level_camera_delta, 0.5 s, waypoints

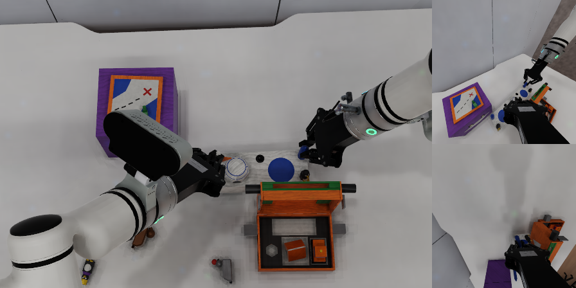R 141 854 272, -42 91 -3, 5 -1 -100, 13. L -2 781 234, 48 72 51, 79 -10 -60, 6. Camera 931, 0 95 31, 100 0 0

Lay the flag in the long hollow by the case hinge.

R500500500500500500487 L550489424466473495494
